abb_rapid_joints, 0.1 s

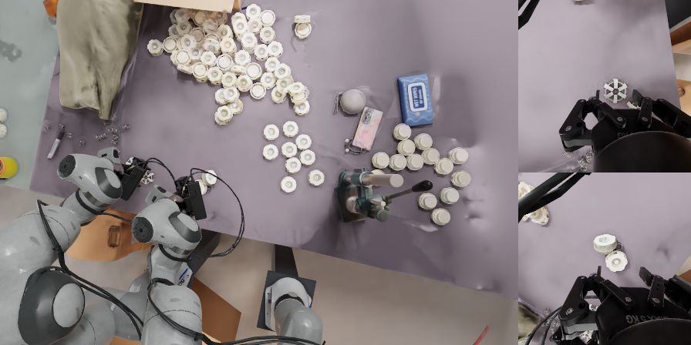R joints 86 21 -30 -131 -5 155 -47, 342 196 83, 23 -3 -97, -92 -35 -20, 84. L joints 0 13 26 -149 -24 151 -20, 354 433 31, -8 -14 -99, -94 35 2, 76. Camera 469 -99 1025, 0 6 -100, 19 -98 -6
T_ROB_R: MoveAbsJ [85.7,21.3,-29.7,-130.9,-4.8,154.8,-46.9], vmax, fine, tool0;
T_ROB_R: g_MoveTo 83.5;
T_ROB_L: MoveAbsJ [-0.2,13.2,26.2,-148.7,-24.3,150.8,-20.2], vmax, fine, tool0;
T_ROB_L: g_MoveTo 76.1;

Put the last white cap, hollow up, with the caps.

T_ROB_R: MoveAbsJ [81.3,26.7,-25.8,-129.7,-1.9,159.7,-50.4], vmax, fine, tool0;
T_ROB_R: g_MoveTo 84.1;
T_ROB_L: MoveAbsJ [-3.7,2.1,31.4,-152.4,-9.6,148.5,-32.0], vmax, fine, tool0;
